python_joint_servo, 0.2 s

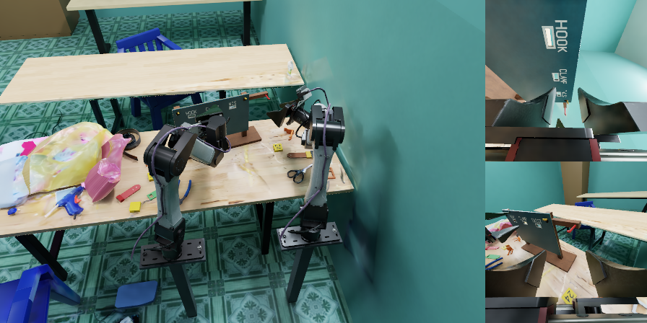R joints -15 115 52 81 -56 22, 480 -207 194, 73 66 17, 68 -72 -12, 87. L joints -34 101 47 54 -46 -90, 454 45 223, 98 21 0, 0 0 100, 48. Camera -539 74 974, 69 -10 -72, -14 -99 0
right.servo_j([-0.265, 2.008, 0.912, 1.406, -0.983, 0.383])
right.gripper.move(0.087)
left.servo_j([-0.587, 1.770, 0.820, 0.943, -0.804, -1.575])
left.gripper.move(0.048)

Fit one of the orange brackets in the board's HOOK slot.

right.servo_j([-0.317, 1.875, 0.825, 1.011, -0.577, 0.295])
left.gripper.move(0.047)
